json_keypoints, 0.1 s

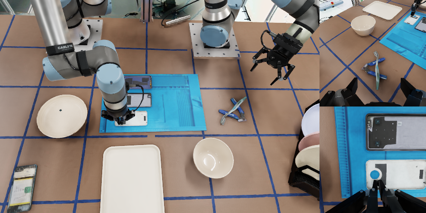R 495 -110 23, 0 0 -100, -1 100 0, 7. L 375 453 166, 44 -46 -77, -76 -65 -5, 88. Camera 853 -12 814, -48 7 -88, 4 100 7
{"right": {"points": [495.1, -110.7, 142.6, 495.3, -123.7, 22.6, 495.0, -97.0, 22.6]}, "left": {"points": [321.7, 508.2, 258.0, 334.0, 417.9, 163.0, 415.9, 488.6, 168.2]}}

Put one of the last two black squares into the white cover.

{"right": {"points": [494.2, -111.6, 141.1, 494.5, -130.0, 21.1, 494.0, -92.7, 21.2]}, "left": {"points": [321.7, 508.2, 258.0, 333.9, 417.8, 162.9, 416.2, 488.7, 168.2]}}
